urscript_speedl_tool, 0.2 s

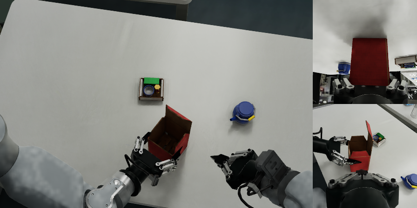R 133 1019 286, -51 73 45, 66 0 75, 0. L 32 1122 365, 54 42 73, -80 1 59, 79. Camera 1204, 0 92 38, 100 0 0

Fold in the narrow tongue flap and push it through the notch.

speedl(in_tool([0.000, 0.000, 0.000, 0.00, 0.00, 0.00]), a=5) # right
rq_move(255) # right
speedl(in_tool([0.013, 0.004, 0.014, -0.01, -0.01, -0.04]), a=5) # left
rq_move(42) # left
